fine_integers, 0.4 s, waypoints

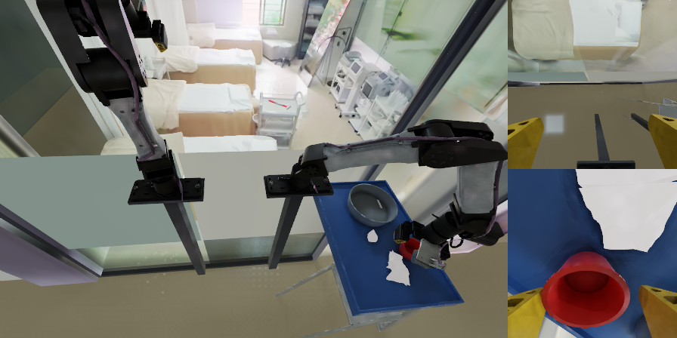R -164 -593 42, 2 3 -100, 56 83 4, 83. L 278 247 500, 47 -1 -88, 2 -100 3, 94. Camera -406 4 732, 67 -10 -74, -9 -99 5
-16442,-59267,4205,9136,29937,592,8268,27832,24675,49959,30281,474,7475,9440

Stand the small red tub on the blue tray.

-16732,-59760,3065,9161,30023,123,7836,27827,24670,49972,30278,475,7478,9440
